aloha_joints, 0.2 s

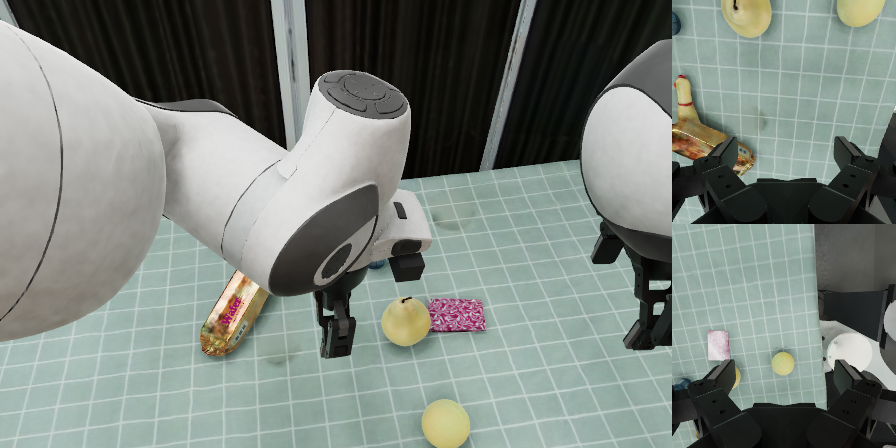R joints 0 -42 1 -153 0 111 46, 329 -244 326, 1 -1 -100, -100 -1 -1, 85. L joints -10 -5 -22 -143 8 135 -4, 400 35 187, 4 14 -99, -98 -20 -7, 85. Camera 36 5 755, 67 2 -74, 0 -100 -2
[-0.167, -0.090, -0.383, -2.488, 0.146, 2.363, -0.074, 1.00, 0.007, -0.725, 0.014, -2.667, 0.002, 1.945, 0.797, 1.00]

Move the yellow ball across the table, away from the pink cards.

[-0.235, 0.066, -0.446, -2.438, 0.186, 2.463, -0.284, 1.00, 0.007, -0.725, 0.014, -2.667, 0.002, 1.945, 0.797, 1.00]
